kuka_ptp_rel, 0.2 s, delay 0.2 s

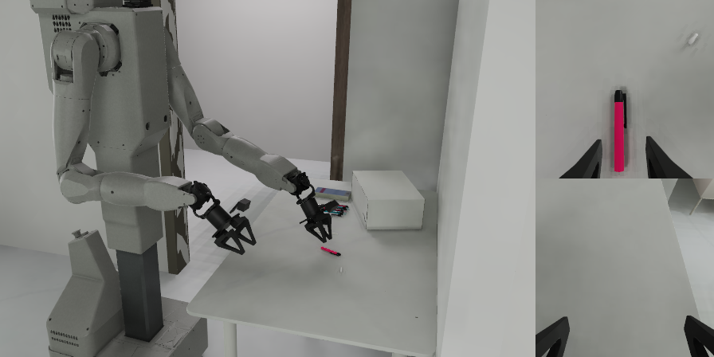R joints 6 -8 -1 98 -1 -41 0, 597 -289 149, 79 -8 -61, 0 -99 12, 89. L joints 29 0 -22 -48 6 38 6, 760 33 53, 57 -22 -79, -36 -93 0, 34. Torso joints -170. Base. Camera 1138 -1573 869, -33 88 -34, 94 35 0

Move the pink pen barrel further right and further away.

L: PTP_REL {A1 -2.90, A2 1.24, A3 0.33, A4 -5.45, A5 0.11, A6 2.81, A7 -0.21}
L: GRIP(34.1)
